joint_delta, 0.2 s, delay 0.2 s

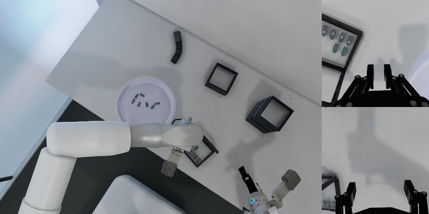R joints 52 54 -54 -105 143 27 -73, 469 -225 98, 36 12 -93, -30 -92 -24, 72. L joints -100 13 118 -71 -4 -25 -67, 461 49 63, -1 -1 -100, -17 98 0, 16. Camera 397 95 1158, 11 7 -99, 53 -85 0

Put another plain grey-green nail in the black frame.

L463576529463442619491501
